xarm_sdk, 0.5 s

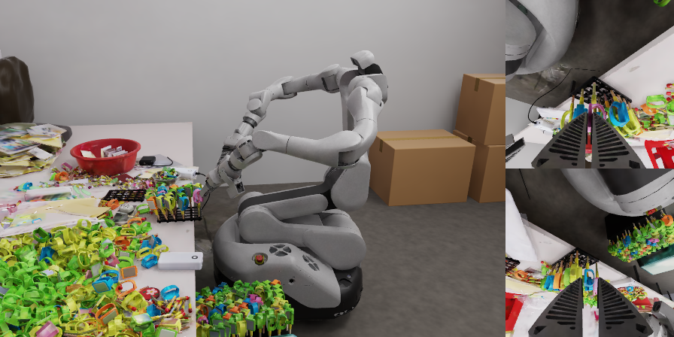R 300 46 154, 49 59 -64, -77 64 0, 26. L 365 201 119, 51 -52 -68, 71 70 -1, 6. Base. Camera 258 1865 829, -5 -94 -34, -100 5 0
right.set_servo_cartesian([300.4, 46.1, 153.7, -179.7, 50.2, -129.6])
right.set_gripper_position(184)
left.set_servo_cartesian([364.7, 200.7, 119.4, -179.1, 47.0, 135.4])
left.set_gripper_position(46)
base.move(0.0, 0.0, 0.0)

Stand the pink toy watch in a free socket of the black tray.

right.set_servo_cartesian([300.4, 46.0, 153.6, -179.6, 50.1, -129.5])
left.set_servo_cartesian([364.4, 201.0, 115.9, -179.0, 47.0, 135.5])
left.set_gripper_position(21)
base.move(-0.1, 0.1, 0.0)
